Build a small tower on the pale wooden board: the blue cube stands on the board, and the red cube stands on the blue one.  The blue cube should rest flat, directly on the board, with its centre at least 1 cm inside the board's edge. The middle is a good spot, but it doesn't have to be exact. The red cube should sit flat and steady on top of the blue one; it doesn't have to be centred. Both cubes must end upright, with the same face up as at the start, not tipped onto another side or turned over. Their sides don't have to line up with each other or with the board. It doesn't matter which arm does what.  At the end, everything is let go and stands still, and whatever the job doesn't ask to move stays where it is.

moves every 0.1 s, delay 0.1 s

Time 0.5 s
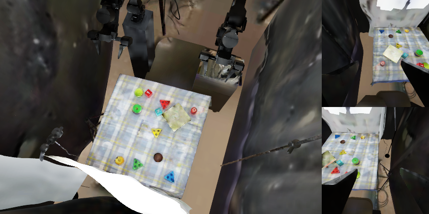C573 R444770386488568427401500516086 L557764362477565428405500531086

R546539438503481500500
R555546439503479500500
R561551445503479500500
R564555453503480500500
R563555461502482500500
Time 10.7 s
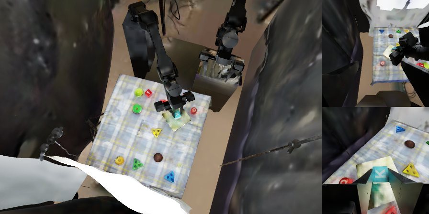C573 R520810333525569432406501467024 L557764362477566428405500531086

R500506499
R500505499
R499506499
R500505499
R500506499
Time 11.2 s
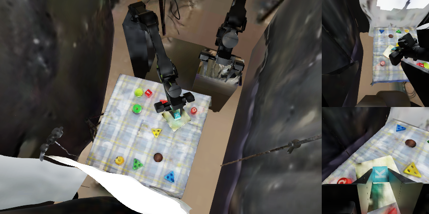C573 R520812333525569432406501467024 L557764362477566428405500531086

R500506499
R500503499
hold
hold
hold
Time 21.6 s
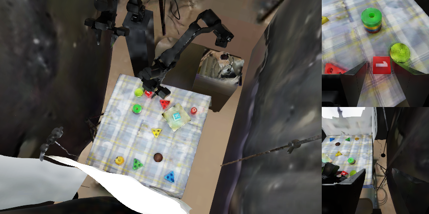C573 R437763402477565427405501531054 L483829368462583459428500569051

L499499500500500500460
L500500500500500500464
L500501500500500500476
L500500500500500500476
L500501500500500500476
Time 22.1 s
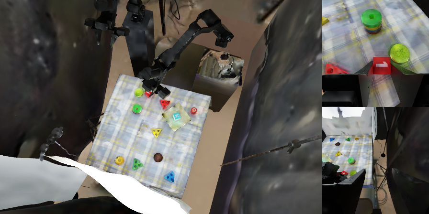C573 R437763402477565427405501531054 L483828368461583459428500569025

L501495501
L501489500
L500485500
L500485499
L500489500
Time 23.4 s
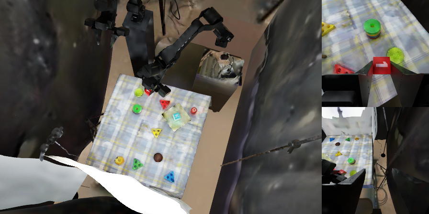C573 R437763402477565427405501531054 L483822367461583459428500569025

L554472453500491500490
L576463442500487500490
L583461448500487500490
L575466462500489500490
L550477478499493501490
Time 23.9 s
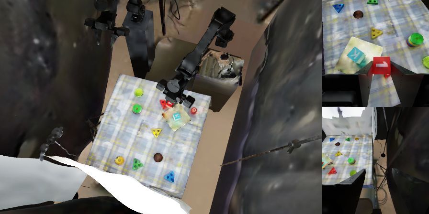C573 R437763402477565427405501531054 L517805343470583453416500554025

L521491492500497500490
L504498499
hold
hold
hold
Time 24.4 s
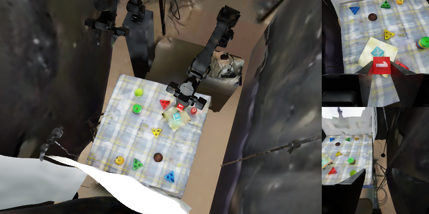C573 R437763402477565427405501531054 L522803341471583452414500551025

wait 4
L498501496
L496502492
L495501491
L496501492
L497502493
L497502493
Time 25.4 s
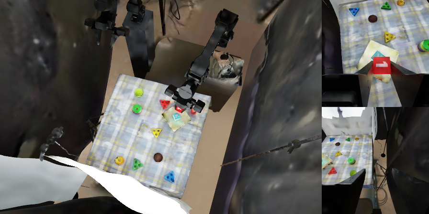C573 R437763402477565427405501531054 L521804338471583452414500551025

L498502494
L498502495
L498503496
L499503496
L499502496
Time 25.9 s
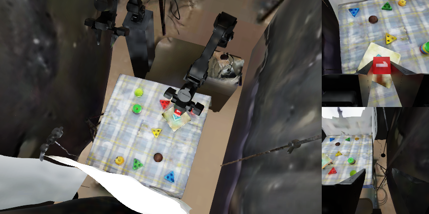C573 R437763402477565427405501531054 L520805335471583452414500551025

L498502496
L498502497
L499501498
L498501498
L499503498
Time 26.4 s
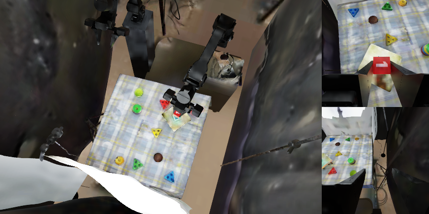C573 R437763402477565427405501531054 L519806334471583452414500551025

L500505498
L500505499
L500505499
L499504499
L499503498
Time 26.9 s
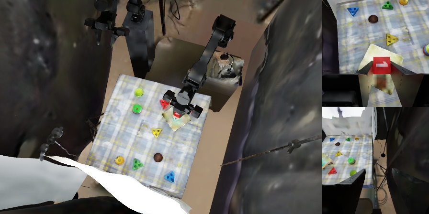C573 R437763402477565427405501531054 L519808333471583452414500551025

hold
hold
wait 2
L500501501500500500530
L500499500500500500530
L502495504500500500528
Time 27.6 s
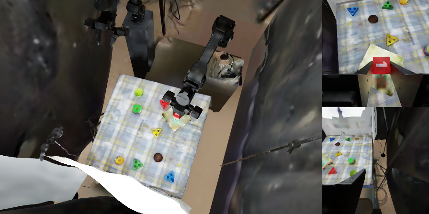C573 R437763402477565427405501531054 L518809333471583452414500551037

L505491507499500500507
L505489509
L506489509
L506489509
L506491508
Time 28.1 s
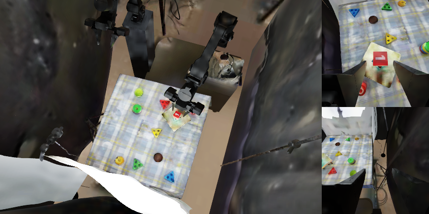C573 R437763402477565427405501531054 L520804336471582452414500551054

L505491508
L505490509
L505488509
L506489509
L506489509
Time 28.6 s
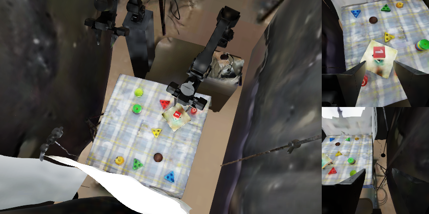C573 R437763402477565427405501531054 L523799341471582452414500551054

L505490508
L503494505
L501498502
hold
hold
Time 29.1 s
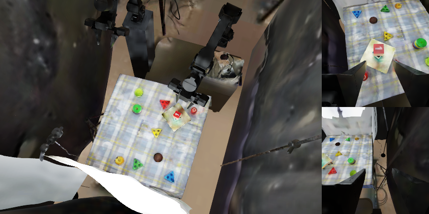C573 R437763402477565427405501531054 L524796343471583452414500551054

hold
hold
hold
hold
hold
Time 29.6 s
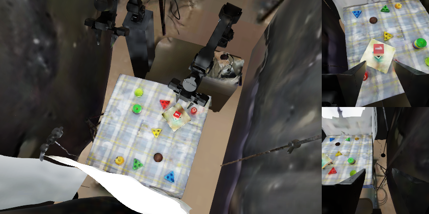C573 R437763402477565427405501531054 L524796343471582452414500551054

hold
hold
hold
hold
hold
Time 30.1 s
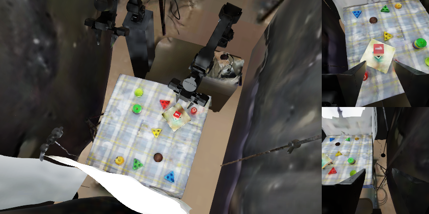C573 R437763402477565427405501531054 L524796343471582452414500551054

done
